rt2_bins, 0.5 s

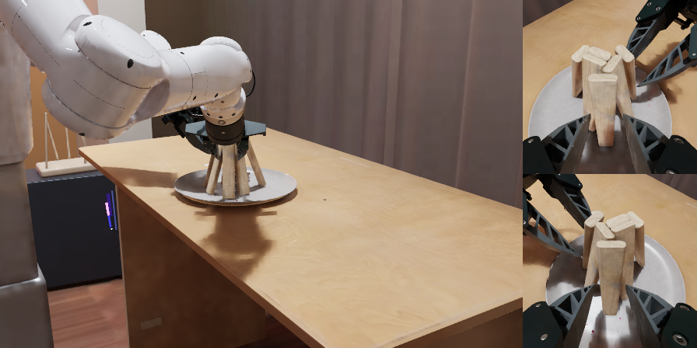R 409 -65 90, 35 59 -73, 86 -51 0, 35. L 411 19 89, 34 -60 -72, -87 -49 0, 35. Camera -84 -1067 370, 47 84 -27, 87 -49 -1

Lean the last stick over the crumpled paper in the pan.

0 119 112 147 128 128 128 141 120 143 147 128 128 128 140
